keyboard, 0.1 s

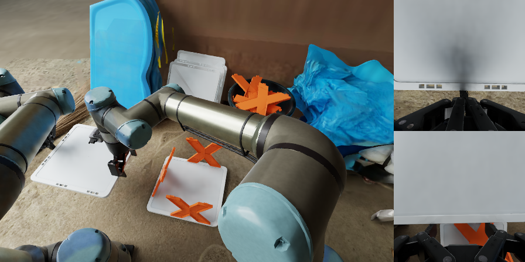R -247 660 428, 1 100 0, 23 0 97, 88. L -555 645 500, -1 100 0, -22 0 -98, 0. Camera 853, 0 74 67, 100 0 0

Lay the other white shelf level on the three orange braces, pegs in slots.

R> a2 f5 L> a2 f5 x1
